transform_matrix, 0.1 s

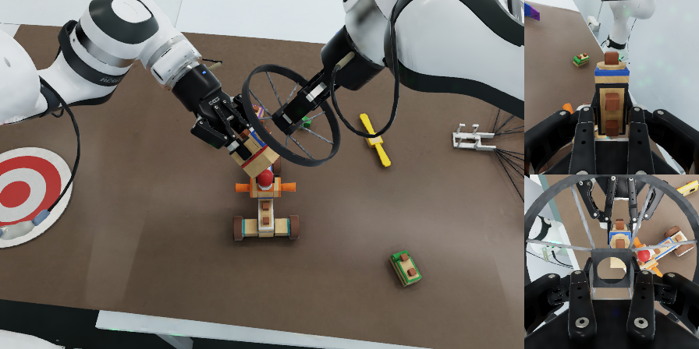R 386 10 347, -13 55 -82, 83 -39 -39, 41. L 387 75 248, -55 -71 -43, -83 42 37, 32. Camera -7 8 859, 49 6 -87, 10 -99 -1
right matrix: 0.536 0.835 -0.128 0.386 0.737 -0.388 0.553 0.010 0.412 -0.391 -0.823 0.347; gripper: 0.041
left matrix: 0.081 -0.829 -0.553 0.387 -0.559 0.422 -0.714 0.075 0.825 0.367 -0.429 0.248; gripper: 0.032

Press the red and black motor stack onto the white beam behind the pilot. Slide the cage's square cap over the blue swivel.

right matrix: 0.538 0.838 -0.097 0.397 0.741 -0.415 0.527 0.027 0.401 -0.355 -0.844 0.324; gripper: 0.001
left matrix: 0.095 -0.840 -0.534 0.391 -0.535 0.409 -0.739 0.068 0.840 0.356 -0.410 0.256; gripper: 0.000
